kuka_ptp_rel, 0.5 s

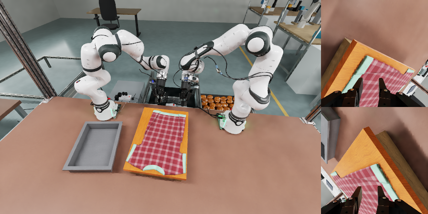R joints 56 23 64 -125 -54 91 -84, -48 -77 175, 72 -6 -69, -54 58 -62, 31. L joints -67 -1 -51 -142 43 111 94, -31 124 178, 72 -3 -69, 61 52 60, 31. Camera 825 57 937, -73 -9 -68, -13 99 0

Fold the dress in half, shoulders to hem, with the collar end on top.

R: PTP_REL {A1 -12.82, A2 -17.41, A3 1.75, A4 -6.55, A5 13.12, A6 14.31, A7 3.46}
R: GRIP(40.0)
L: PTP_REL {A1 3.10, A2 -9.13, A3 6.56, A4 -3.85, A5 -7.55, A6 7.73, A7 -4.51}
L: GRIP(39.7)
